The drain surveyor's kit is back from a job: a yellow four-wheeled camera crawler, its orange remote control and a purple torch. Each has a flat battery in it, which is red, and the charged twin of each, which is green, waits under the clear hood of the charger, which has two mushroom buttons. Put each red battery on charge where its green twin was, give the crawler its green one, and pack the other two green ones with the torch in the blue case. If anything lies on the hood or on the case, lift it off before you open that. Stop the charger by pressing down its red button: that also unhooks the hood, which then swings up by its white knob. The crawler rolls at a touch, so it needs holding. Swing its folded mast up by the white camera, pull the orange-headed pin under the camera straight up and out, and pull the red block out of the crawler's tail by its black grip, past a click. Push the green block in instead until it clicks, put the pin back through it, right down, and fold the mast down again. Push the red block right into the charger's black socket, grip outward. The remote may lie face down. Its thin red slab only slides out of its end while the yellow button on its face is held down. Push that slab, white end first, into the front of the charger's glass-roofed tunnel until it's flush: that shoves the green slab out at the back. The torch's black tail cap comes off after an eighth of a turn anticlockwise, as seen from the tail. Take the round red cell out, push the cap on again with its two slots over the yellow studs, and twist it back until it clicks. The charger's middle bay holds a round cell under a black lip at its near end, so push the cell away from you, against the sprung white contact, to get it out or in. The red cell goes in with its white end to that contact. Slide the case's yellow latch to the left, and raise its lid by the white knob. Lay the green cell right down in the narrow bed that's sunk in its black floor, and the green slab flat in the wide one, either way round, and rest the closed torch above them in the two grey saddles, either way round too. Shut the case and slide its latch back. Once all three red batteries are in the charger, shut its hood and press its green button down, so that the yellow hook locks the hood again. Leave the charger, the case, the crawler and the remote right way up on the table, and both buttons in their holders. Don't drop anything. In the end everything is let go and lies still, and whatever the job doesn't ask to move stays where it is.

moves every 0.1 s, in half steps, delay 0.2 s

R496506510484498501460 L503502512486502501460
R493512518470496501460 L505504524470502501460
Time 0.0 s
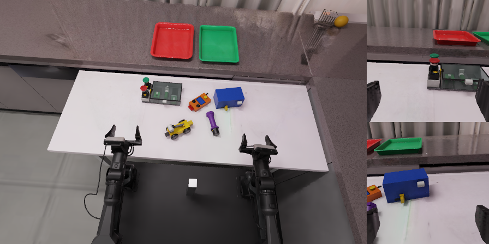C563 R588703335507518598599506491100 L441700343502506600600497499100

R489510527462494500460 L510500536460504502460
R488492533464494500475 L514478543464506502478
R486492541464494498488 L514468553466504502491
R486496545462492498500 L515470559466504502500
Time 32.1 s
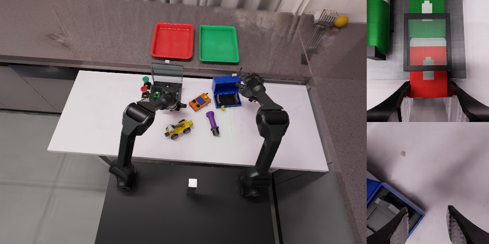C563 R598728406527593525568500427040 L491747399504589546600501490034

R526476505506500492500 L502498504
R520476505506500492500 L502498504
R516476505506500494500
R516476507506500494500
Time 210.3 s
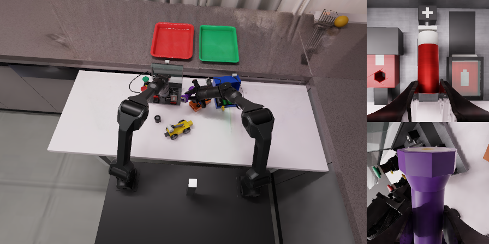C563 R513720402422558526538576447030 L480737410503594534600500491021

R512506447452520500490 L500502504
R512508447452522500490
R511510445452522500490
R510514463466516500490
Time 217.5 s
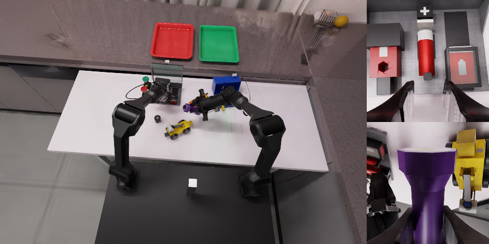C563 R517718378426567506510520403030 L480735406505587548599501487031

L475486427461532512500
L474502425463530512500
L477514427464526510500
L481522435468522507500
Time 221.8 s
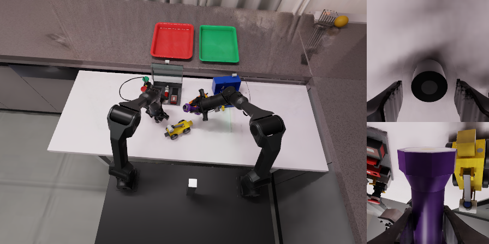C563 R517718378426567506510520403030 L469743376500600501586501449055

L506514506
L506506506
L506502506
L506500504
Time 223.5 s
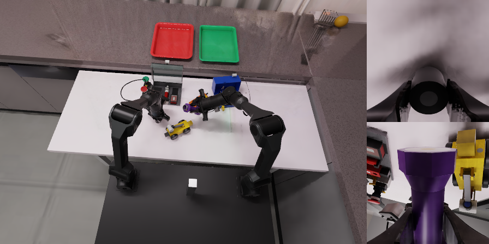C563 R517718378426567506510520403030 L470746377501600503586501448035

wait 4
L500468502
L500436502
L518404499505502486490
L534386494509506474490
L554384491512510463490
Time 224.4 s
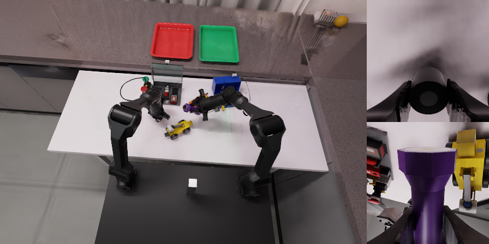C563 R517718378426567506510520403030 L471741377501600503586500448035

L562386489514512457490
L568388489514512455490
L570388491516514453490
L572386491516514451490
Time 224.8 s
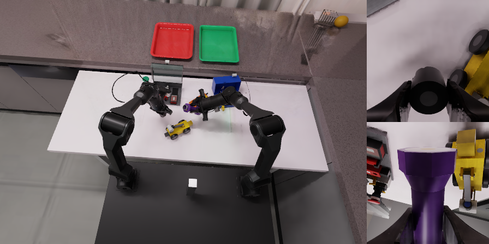C563 R517718378426567506510520403030 L478726376518598508583489445035

L574384491516514449490
L578386492516512449490
L582390492516512449490
L570432501512508463490
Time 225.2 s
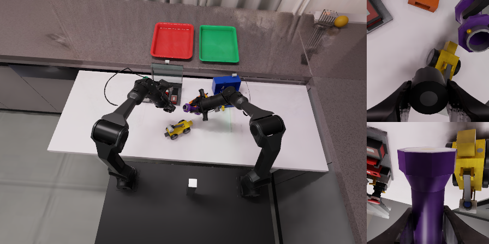C563 R517718378426567506510520403030 L490707373545589512573472437035

L556468507507504476490
L543490512503502486490
L535500518504498490490
L531504521504498492490
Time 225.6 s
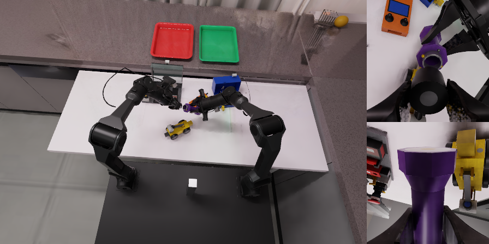C563 R517718378426567506510520403030 L498699372558580513565464433035

L531502521504498492490
L529500519504498492490
L527498517504496490490
L527496519504496490490
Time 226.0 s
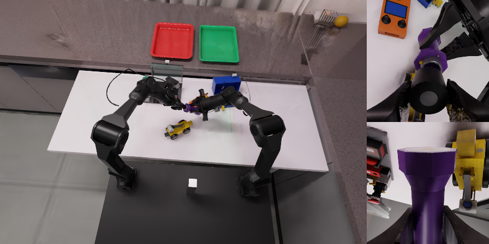C563 R517718378426567506510520403030 L501702373558580513564464432035

L527496517504496492490
L523496515504498492490
L519490513504498492490
L515488513504496492490
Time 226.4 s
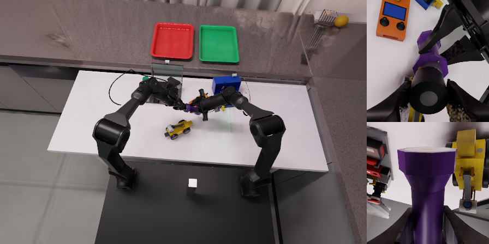C563 R517718378426567506510520403030 L503703373559580513564464432035

L515488513504496492490
L515488513504496492490
L515488511504496492490
L510488510504498494490
L508492508
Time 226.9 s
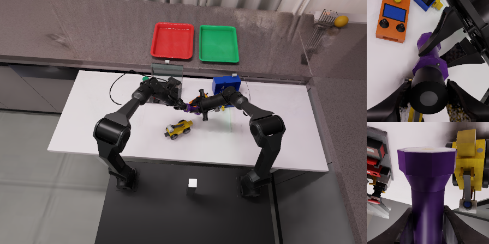C563 R517718378426567506510520403030 L503704374559579513564464433035

L504494504
hold
hold
hold
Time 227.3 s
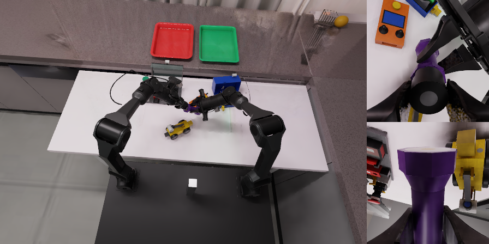C563 R517718378426567506510520403030 L505702375561578515564463433035

L500502496
L498506492498498502490
L498510490
L495512486
L491514484
L491514482
L493510486
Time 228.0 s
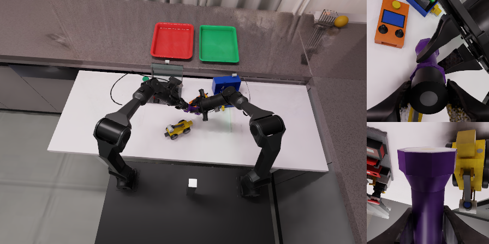C563 R517718378426567506510520403030 L505703375561578515564463433035

L494506490
L496504492
L496502492
L496500492
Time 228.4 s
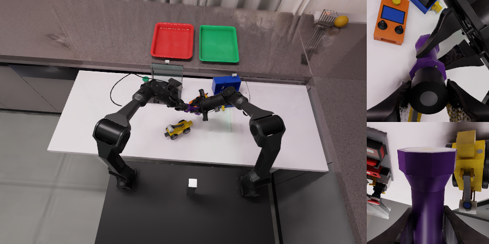C563 R517718378426567506510520403030 L505705373561578515565463433035

L496502492
L496500494
L498500496
hold
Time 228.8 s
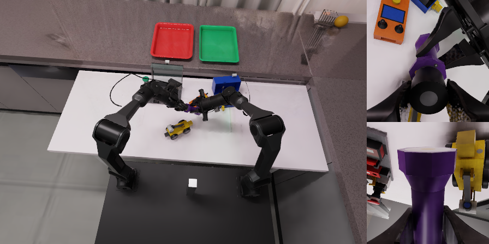C563 R517718377426567506511520403030 L504705373561578515565463433035

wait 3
L502504500
L504508500500500498490
L506508502504498496490
L506508502504498496490
L506508502506498494490
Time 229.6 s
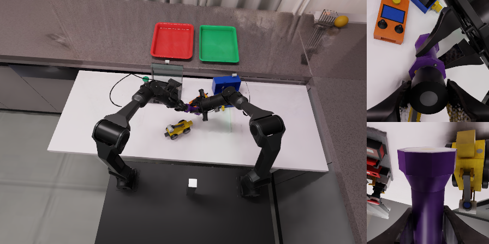C563 R517718377426567506511520403030 L505705373561578516565463433035

L506506502508498492490
L506506502508496492490
L506506504508496492490
L506504504508496492490
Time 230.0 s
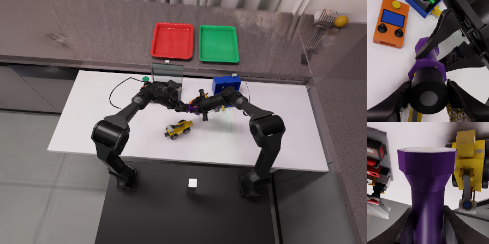C563 R517718377426567506511520403030 L505706373563575520564463433035

L506504504508496492490
L506504504508496492490
L506504504508496492490
L506504504506496494490
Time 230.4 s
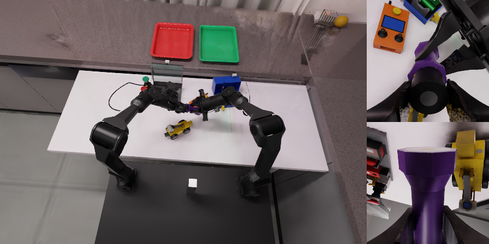C563 R517718377426567506511520403030 L506706373566571524564463433035

L504502504
L504500504512510503490
L504500502522524509490
L502500502531532511490
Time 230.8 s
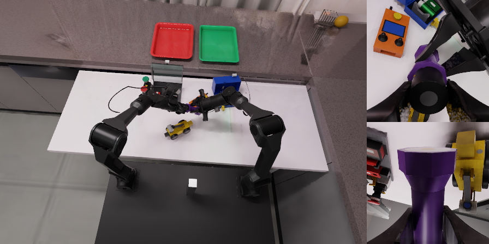C563 R518718378426567506510520403030 L506707373568568527565463433035

L504500502535536512490
L504500500535536512490
L502500500533536512490
L502500500533536512490
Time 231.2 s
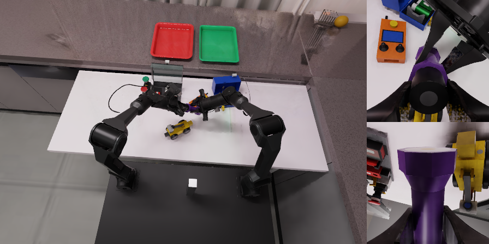C563 R518718378426567506510520403030 L506707374568568528554479418035

L502500500533536512490
L502500500535536512490
L500500502535536512490
L500500500533534512490
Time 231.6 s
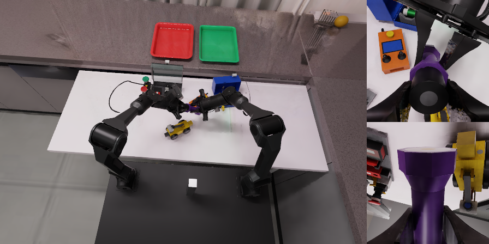C563 R518718378426567506510520403030 L506707374569567527537499407035

L500500500533534512490
L500500502522524509490
L500500500512514503490
hold
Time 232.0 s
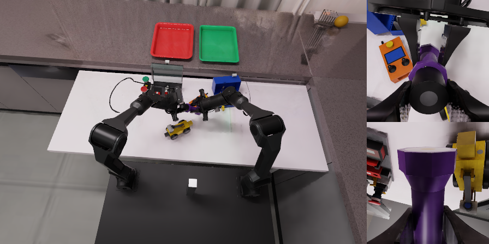C563 R518718378426567506510520403030 L506706374569567526518518403035

hold
hold
L500500500498500500517
L502500500498500500517
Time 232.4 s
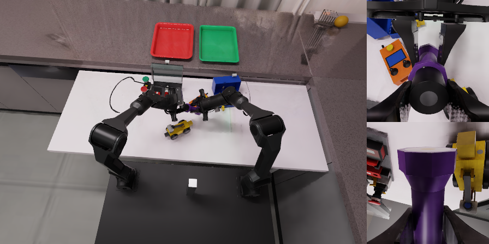C563 R518718378426567506510520403030 L507706374569567526514522404035

L502500502498500500514
hold
hold
hold
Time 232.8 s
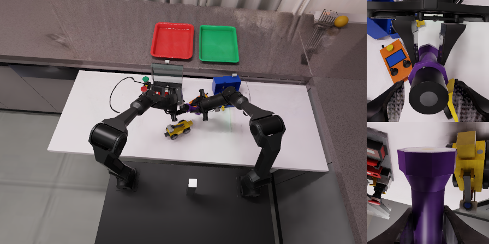C563 R518718378426567506510520403030 L507706374569567526514522404051

hold
hold
hold
L482484491
L461464486
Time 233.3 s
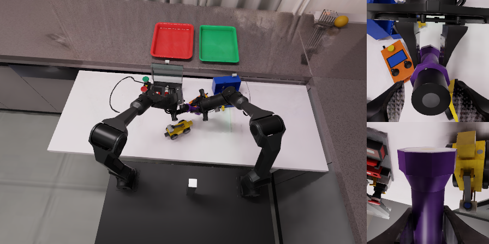C563 R518718378426567506510520403030 L507706374570567526515522404051

L450446498500490498500
L451438514502482494500
L462444542502468492500
L473452563502458490500
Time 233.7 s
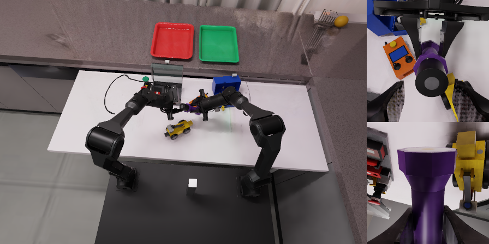C563 R518718378426567506510520403030 L502703373569568526515521403051

R527504517504504490490 L481460565500458490500
R554508532505506482490 L483466567502460490500
R574510545507508474490 L485472567504462492500
R560508537505508478490 L486482551504472494500
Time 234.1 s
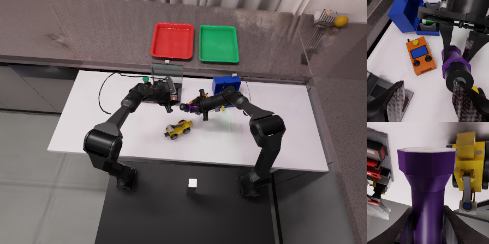C563 R519719378427568506510520403030 L497694381566565538535518408051

R562512537505508476490 L486480551506472494500
R568514541505510474490 L485476555506470494500
R580516548507510470490 L483472565506466494500
R562514539505510476490 L484476553506472496500
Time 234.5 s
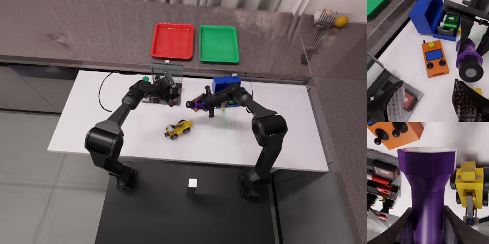C563 R528719383436576510510522403030 L496692387562563546548515414051

R564518541505510476490 L484474553508472496500
R572520545507510472490 L485470559508468494500
R583522554509510468490 L483464567510464494500
R591522558510512465490 L482462577512460491500
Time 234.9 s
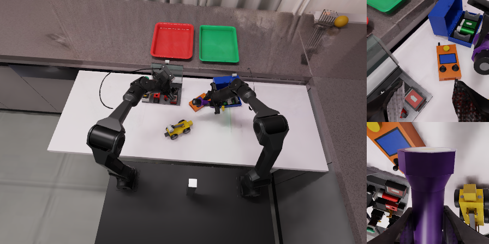C563 R537719388446583514510523403030 L494690394556563553560512421051

R593520560510512465490 L480460583512458491500
R579516552511510469490 L481462573514464491500
R576514551511510471490 L480466581516462491500
R577514552511510469490 L480470591518460491500
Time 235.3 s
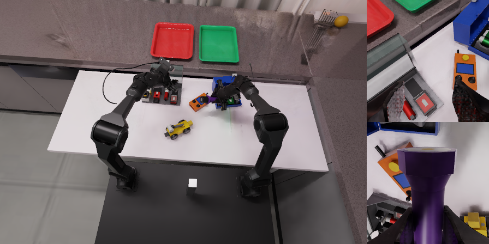C563 R549721395460590517510523403030 L492688403547563561575508434051

R566512547511508475490 L484468581518466493500
R564510545511508475490 L482468585520466493500
R564508545513508475490 L482466591522466491500
R556506541511508477490 L486460583522470491500
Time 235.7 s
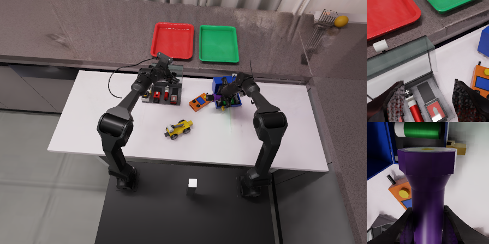C563 R557723399471594519510523403030 L489691414535565568587505450051

R556504541513506477490 L486460587524470491500
R558504541513506477490 L486456593524468493500
R552502540513504479490 L488454579524472493500
R552500540513506481490 L488456579522472495500
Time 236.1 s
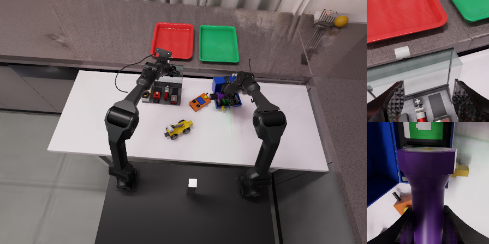C563 R563724403479595521510523403030 L486694426523564573595502469051

R552500540513504479490 L486454585522472495500
R548498536513504481490 L489450575522476495500
R548498536513504481490 L494444546522488499500
R548498538513504481490 L499438522522498501500
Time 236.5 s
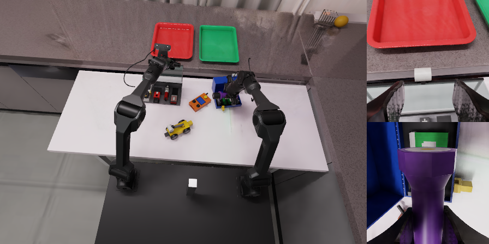C563 R567725405484596522510524403030 L484696437511564576599499486051

R550498540513504479490 L503430514524504503500
R550496540513504479490 L505426512524506505500
R542494534513502483490 L505428512524506505500
R533492528513500487490 L502428510524506505500
